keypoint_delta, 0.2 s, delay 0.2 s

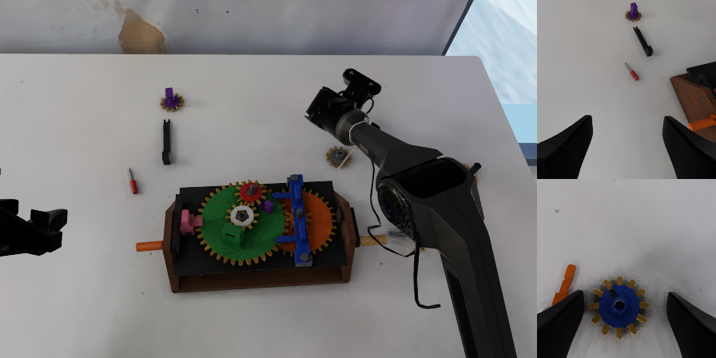R 207 669 553, 43 77 47, 74 -1 -67, 76. L -310 481 236, 14 74 66, 98 0 -20, 67. Camera 683, 2 85 52, 100 -2 0

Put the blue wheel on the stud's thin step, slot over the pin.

R499502501520501480474503523 L500500500504500499495500501
